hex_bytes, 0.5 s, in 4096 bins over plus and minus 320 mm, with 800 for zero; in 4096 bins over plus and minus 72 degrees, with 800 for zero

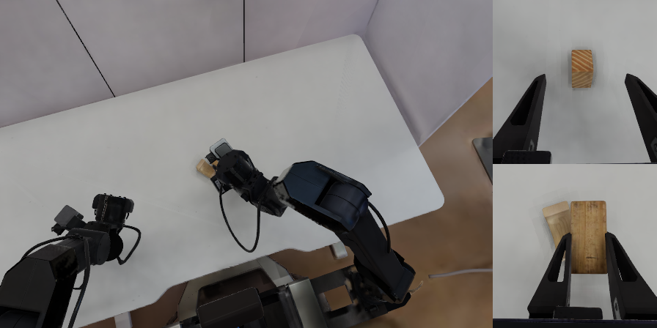R -66 943 365, -48 65 59, 78 0 63, 29. L -352 938 182, -43 86 27, 54 0 84, 70. Camera 1011, 0 93 36, 100 0 0

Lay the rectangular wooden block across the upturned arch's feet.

80878C84C9508016EAFFF8008008008008008004A3
